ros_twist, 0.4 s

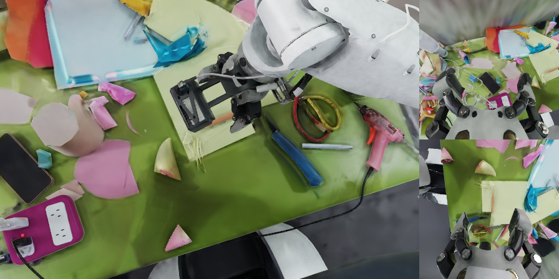R 389 -76 184, -6 40 -92, 99 14 -1, 94. L 460 343 291, 78 -22 -58, -26 -97 1, 120. Camera 215 2 872, 18 -6 -98, -31 -95 0

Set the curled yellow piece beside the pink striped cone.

right_twist: {linear: {x: -0.027, y: 0.072, z: -0.035}, angular: {x: -0.21, y: -0.06, z: 0.67}}
right_gripper: {position: 0.089}
left_twist: {linear: {x: 0.000, y: 0.000, z: 0.000}, angular: {x: 0.00, y: 0.00, z: 0.00}}
left_gripper: {position: 0.120}
